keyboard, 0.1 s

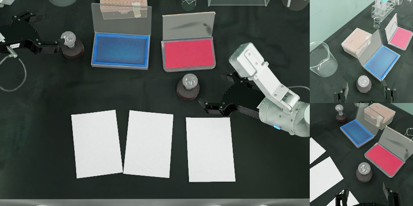R 132 749 269, -59 64 49, 64 1 77, 70. L -221 713 388, 57 64 51, 67 0 -74, 71. Camera 859, 1 95 31, 100 -1 0

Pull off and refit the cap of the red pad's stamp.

L> a1 r3 s1
